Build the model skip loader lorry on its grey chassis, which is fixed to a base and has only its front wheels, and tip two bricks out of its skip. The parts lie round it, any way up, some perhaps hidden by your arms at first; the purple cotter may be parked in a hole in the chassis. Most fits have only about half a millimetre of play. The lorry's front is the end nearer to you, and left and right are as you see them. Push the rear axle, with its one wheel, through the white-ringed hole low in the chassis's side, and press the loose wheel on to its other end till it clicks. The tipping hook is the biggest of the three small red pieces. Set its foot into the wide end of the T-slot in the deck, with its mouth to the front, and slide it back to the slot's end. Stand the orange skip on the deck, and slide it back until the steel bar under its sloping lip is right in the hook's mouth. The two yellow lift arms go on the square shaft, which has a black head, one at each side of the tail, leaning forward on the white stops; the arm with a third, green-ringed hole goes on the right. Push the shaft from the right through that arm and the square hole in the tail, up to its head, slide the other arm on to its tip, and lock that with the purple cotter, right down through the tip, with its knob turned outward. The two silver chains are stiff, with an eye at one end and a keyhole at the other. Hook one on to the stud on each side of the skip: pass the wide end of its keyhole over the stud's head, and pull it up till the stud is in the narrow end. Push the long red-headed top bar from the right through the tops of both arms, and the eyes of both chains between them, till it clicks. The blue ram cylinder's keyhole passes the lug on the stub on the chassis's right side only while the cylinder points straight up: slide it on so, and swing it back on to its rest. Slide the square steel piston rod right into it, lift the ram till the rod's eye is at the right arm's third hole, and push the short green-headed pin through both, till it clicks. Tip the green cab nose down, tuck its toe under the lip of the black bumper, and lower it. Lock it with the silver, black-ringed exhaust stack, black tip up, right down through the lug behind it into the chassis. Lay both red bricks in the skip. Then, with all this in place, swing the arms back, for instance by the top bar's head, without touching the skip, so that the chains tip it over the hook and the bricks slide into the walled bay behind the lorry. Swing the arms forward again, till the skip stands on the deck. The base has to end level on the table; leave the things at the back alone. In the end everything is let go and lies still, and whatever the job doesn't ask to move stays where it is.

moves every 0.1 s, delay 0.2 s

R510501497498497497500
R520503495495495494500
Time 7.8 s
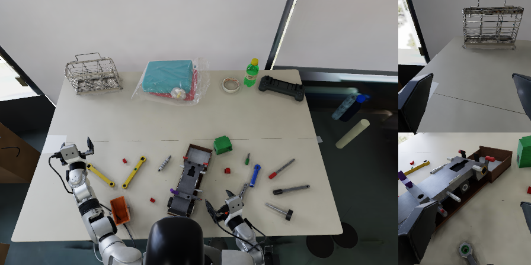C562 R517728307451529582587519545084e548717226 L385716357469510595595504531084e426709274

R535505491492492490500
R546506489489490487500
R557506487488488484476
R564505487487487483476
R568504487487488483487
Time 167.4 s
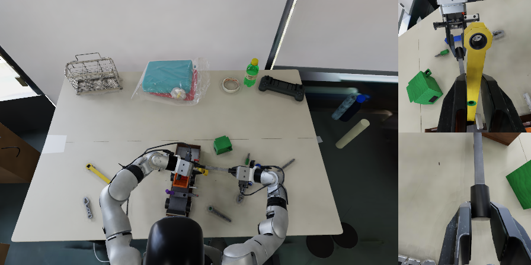C562 R535741334428559536512459590018e559706275 L506720327590544495473544414014e442681295

R506499499
R510498498
R513497498
R513495499
R515491499
R518486499501499501490
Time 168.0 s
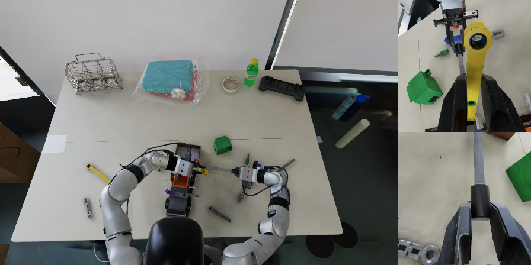C562 R538740334428559536513459591018e559704276 L506720327590544495473544414014e442681295

R520482499502498502490
R521483498
R518487493500501500490
R512494493
R505496498
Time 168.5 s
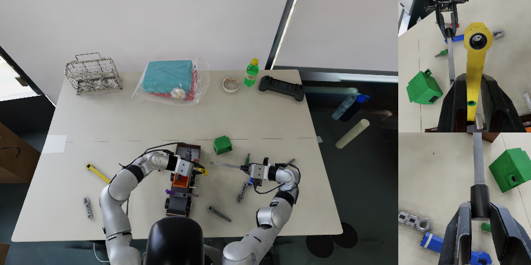C562 R546733334427557538513457589018e557699282 L506720327590544495473544414014e442681295

hold
hold
R499502499
R499502499
R500501499
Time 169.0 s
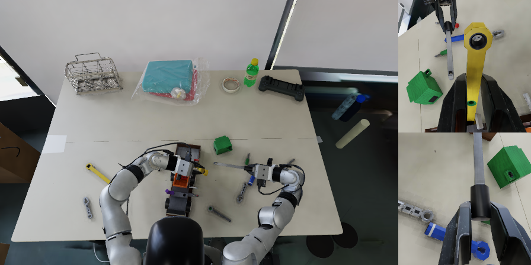C562 R549731333427557539514457589018e558698282 L506720327590544495473544414014e442681295

R500500500
Re498498503
Re497498504
Re497498505
Re496498506
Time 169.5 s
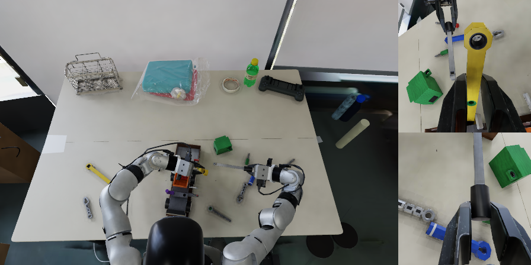C562 R549732333428558538513457590018e558698281 L506720327590544495473544414014e442681295

Re495499506
Re495499506
Re495500506
Re495500506
R502500500e495501505
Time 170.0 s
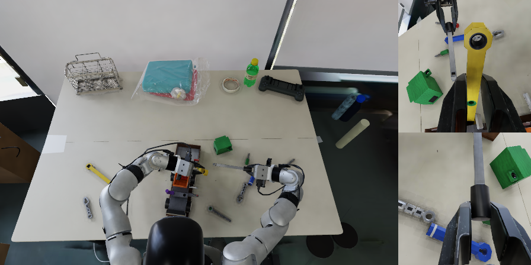C562 R548732333427558537512457590018e559698281 L506720327590544495473544414014e442681295

R502500500e495501505
R502500500e495501505
Re495502506
Re494502506
Re494503506
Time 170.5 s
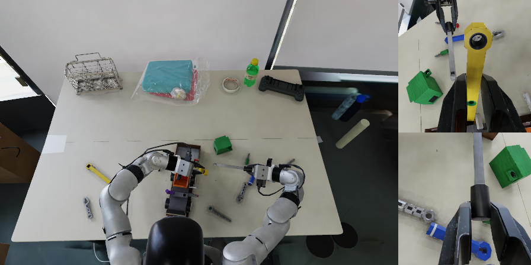C562 R548732333427558538513457590018e559697281 L506720327590544495473544414014e442681295

Re494503505
Re494503505
Re494503505
Re494503505
Re494503505
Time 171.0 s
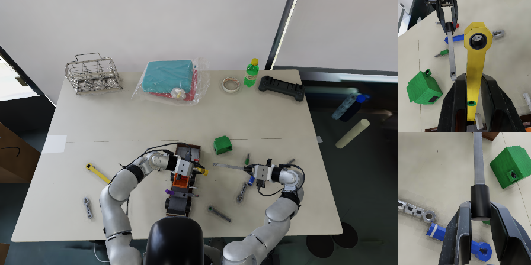C562 R548732333427557538513457590018e559697281 L506720327590544495473544414014e442681295

Re494504505
Re494504505
Re494504505
Re494504505
Re494504505
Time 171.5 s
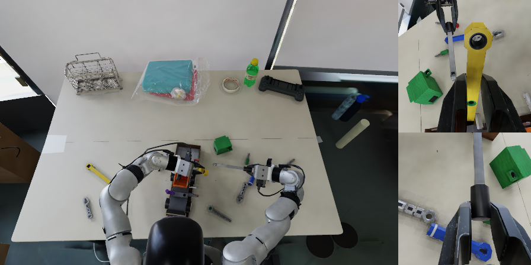C562 R548732333427557538513457590018e559697281 L506720327590544495473544414014e442681295

Re494504505
Re494504505
Re494504505
Re494504505
Re494504505
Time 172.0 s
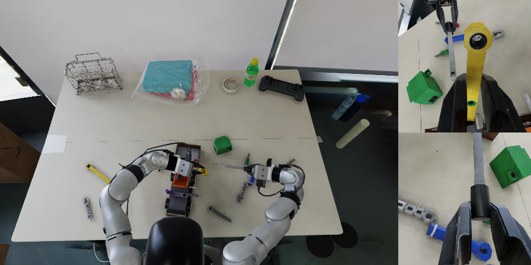C562 R548732333427557538513457590018e559697282 L506720327590544495473544414014e442681295

Re494504505
L498500502500498500490
L496501503499497501490
L494501505499496501490
Re496503503 L493501507500495501490
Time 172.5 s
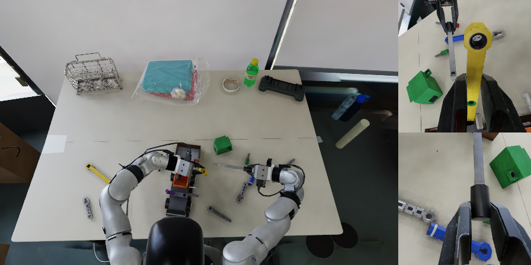C562 R548732333427557538513457590018e559697282 L506720327590544495474543414014e442681295

Re496503503 L490501507500495501490
Re496503503 L488501508499493502490
Re496503503 L487502509499493502490
Re496503503 L486503509499492503490
Re496503503 L489503508500494502490
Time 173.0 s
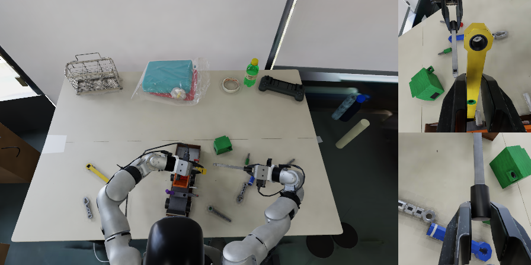C562 R548732333427557538513457590018e559697282 L505719328591542499479543412014e441681295

Re496503503 L490503506500495502490
Re496503503 L490502506500495502490
Re496503503 L488503506500494503490
Re496503503 L487503506500494503490
Re496503503 L490504505500495503490
